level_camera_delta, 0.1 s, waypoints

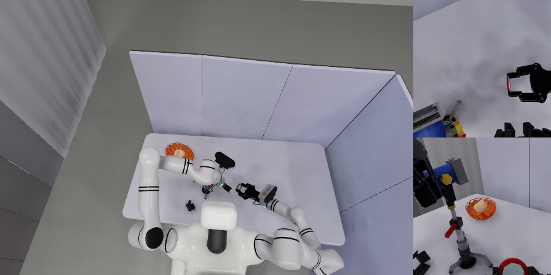R 205 1268 432, -68 47 57, 69 13 71, 41. L 112 1154 396, 29 95 13, 75 -14 -65, 20. Camera 1399, 2 86 50, 100 -2 0

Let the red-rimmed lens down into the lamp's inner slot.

R493495495508498502488 L500500501500500500499
